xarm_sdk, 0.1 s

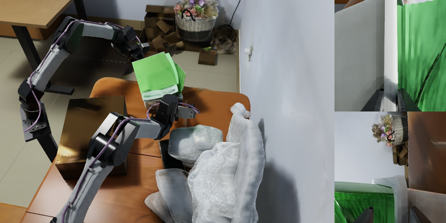R 570 64 89, 66 70 -26, -20 -17 -96, 27. L 543 349 97, 42 -86 -29, 10 -27 96, 10. Camera 166 -622 877, 31 60 -74, 89 -46 0
right.set_servo_cartesian([569.5, 64.4, 89.2, -105.3, 1.4, -43.8])
right.set_gripper_position(258)
left.set_servo_cartesian([543.2, 348.7, 97.4, 106.9, -1.5, 25.7])
left.set_gripper_position(98)

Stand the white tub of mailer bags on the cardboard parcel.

right.set_servo_cartesian([565.7, 67.7, 80.0, -106.8, 1.4, -43.8])
right.set_gripper_position(257)
left.set_servo_cartesian([542.3, 346.9, 95.7, 106.9, -0.9, 25.5])
left.set_gripper_position(0)
